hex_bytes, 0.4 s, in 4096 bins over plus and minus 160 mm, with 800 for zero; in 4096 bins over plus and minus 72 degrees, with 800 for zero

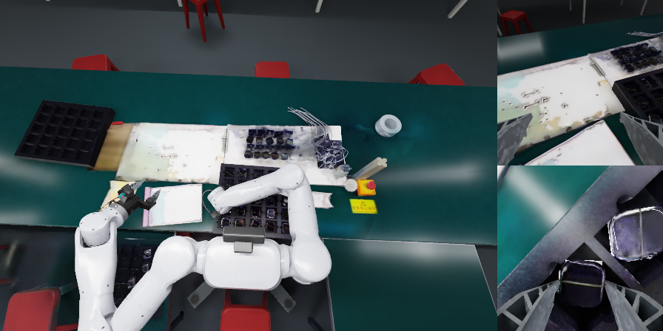R -106 1182 172, 0 100 0, 76 0 65, 42. L -396 915 224, 35 59 73, 91 -3 -41, 83. Camera 1231, 1 94 33, 100 -1 0

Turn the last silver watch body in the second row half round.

8088107DB7F880A8009C5800800800800800800000
